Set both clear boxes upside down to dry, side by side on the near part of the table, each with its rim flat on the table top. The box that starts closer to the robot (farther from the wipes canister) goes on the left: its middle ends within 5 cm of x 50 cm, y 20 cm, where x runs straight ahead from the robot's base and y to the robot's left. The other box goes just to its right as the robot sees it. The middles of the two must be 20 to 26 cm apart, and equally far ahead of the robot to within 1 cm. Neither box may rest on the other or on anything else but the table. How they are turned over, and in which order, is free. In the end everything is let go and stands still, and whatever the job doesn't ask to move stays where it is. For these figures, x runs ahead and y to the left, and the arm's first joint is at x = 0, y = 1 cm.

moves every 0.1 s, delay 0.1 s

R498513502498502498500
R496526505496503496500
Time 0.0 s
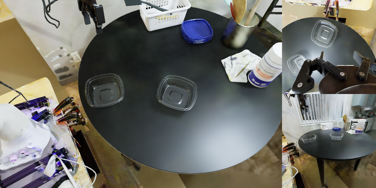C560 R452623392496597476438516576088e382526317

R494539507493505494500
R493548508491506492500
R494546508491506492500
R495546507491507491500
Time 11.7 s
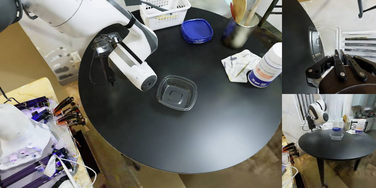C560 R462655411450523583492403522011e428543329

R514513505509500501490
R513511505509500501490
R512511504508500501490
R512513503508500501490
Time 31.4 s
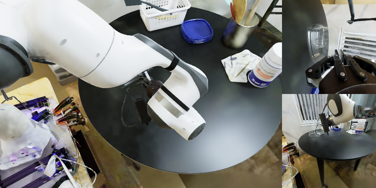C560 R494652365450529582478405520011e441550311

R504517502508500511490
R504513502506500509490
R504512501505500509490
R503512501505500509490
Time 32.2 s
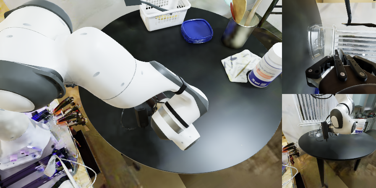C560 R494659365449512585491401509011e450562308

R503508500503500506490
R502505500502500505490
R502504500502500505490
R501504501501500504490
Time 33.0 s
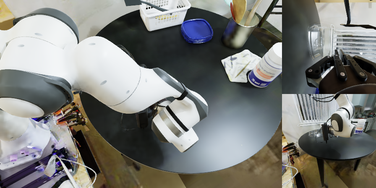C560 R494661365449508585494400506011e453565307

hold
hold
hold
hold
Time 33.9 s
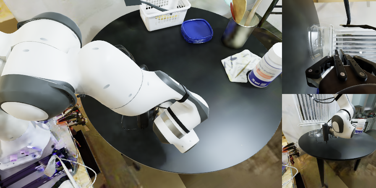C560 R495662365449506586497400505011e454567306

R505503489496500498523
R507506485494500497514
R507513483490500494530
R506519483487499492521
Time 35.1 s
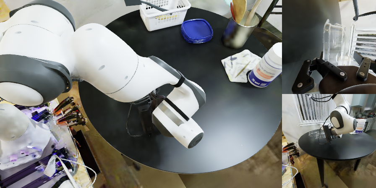C560 R500678362453540579481408534088e451563311

R494516486491499494500
R497509482494498495500
R501504476495498496500
R506502472496498496500
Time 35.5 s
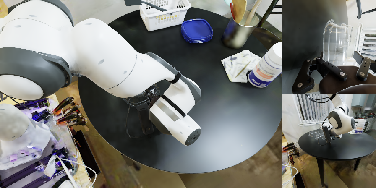C560 R500683360455546576478411541088e450562313

R510501469497498496500
R512500467498498496500
R512499468499497497500
R510498470500497498500
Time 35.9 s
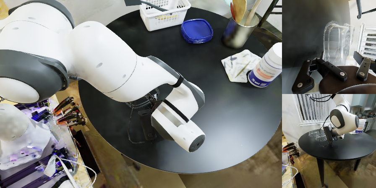C560 R503683354457549576477413543088e450562312

R512493468500496499500
R514489465500496499500
R516478463500496499500
R517468462499497499500
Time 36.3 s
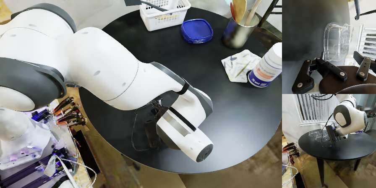C560 R508679345457549576476413543088e451562308

R515461466499497500500
R512456471498497500500
R506467480498497500500
R501480488498497500500
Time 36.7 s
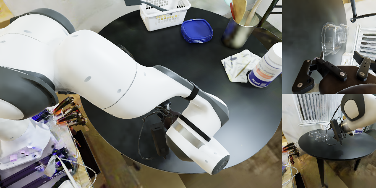C560 R513668337457549576475413542088e450562304

R497492493498498500500
R495499496498498501500
R494501496498498501500
R494501496498498500500
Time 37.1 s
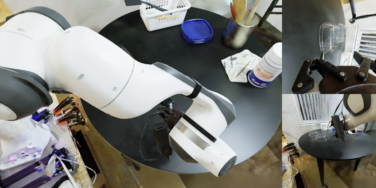C560 R515665336457549576475413542088e449561303

R495501496
R497500497
R498500499
R498499500
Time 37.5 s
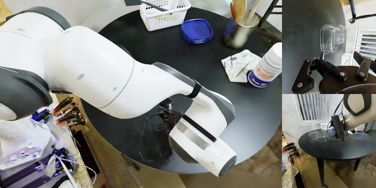C560 R514665334456550575475413543088e449560304

R498499500
R498499500
hold
hold
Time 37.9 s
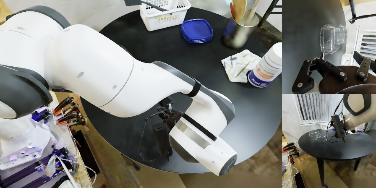C560 R514665335455550574475414544088e449560304

hold
hold
hold
hold
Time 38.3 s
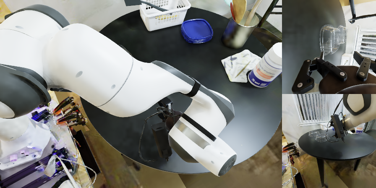C560 R513665334455550574475413543088e449560304

hold
hold
hold
hold
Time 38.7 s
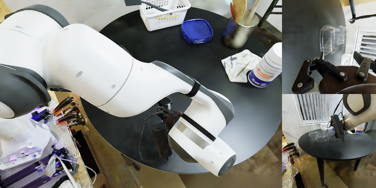C560 R513665334455550574474413543088e449560304

hold
hold
hold
hold
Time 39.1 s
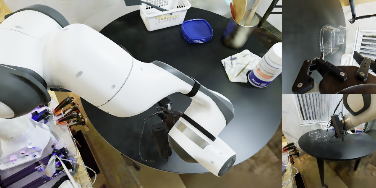C560 R513665334455550574474413543088e449560304

hold
hold
hold
hold
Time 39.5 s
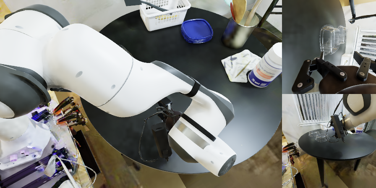C560 R513665334455550574474413543088e449560304

hold
hold
hold
hold
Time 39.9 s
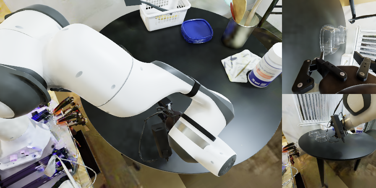C560 R513665334455550574474414543088e449560304

done
